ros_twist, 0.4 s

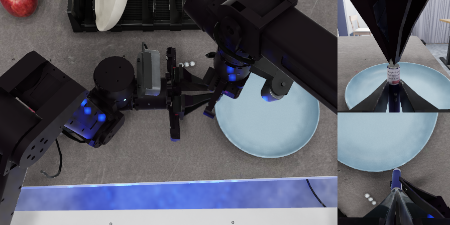R 277 -87 127, 1 1 -100, -88 47 0, 3. L 277 -79 88, 3 -100 -1, -100 -3 1, 12. Camera 2 23 845, 30 -2 -95, -1 -100 2

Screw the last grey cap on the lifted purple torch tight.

right_twist: {linear: {x: -0.004, y: -0.003, z: -0.003}, angular: {x: -0.01, y: 0.00, z: -0.01}}
right_gripper: {position: 0.018}
left_twist: {linear: {x: 0.000, y: 0.000, z: 0.001}, angular: {x: -0.01, y: 0.00, z: 0.00}}
left_gripper: {position: 0.000}
